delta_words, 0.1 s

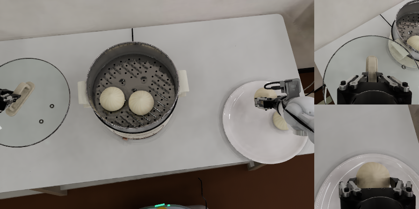R 390 1161 400, -5 89 45, 100 0 10, 76. L -407 933 333, 23 89 40, 87 0 -50, 18. Camera 1241, 0 95 31, 100 0 0

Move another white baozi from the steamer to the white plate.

R right 1 down 2 near 1 tipaway 0 close 2 L right 0 tipaway 0 close 18
